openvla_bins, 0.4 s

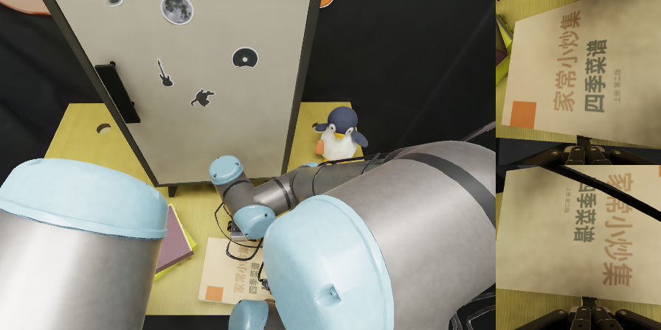R 21 218 865, 23 67 70, -97 9 23, 0. L -3 378 765, -45 27 85, 88 28 38, 0. Camera 902, -1 -53 -85

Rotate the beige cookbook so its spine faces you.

125 130 133 128 126 123 0 129 131 133 128 124 123 0
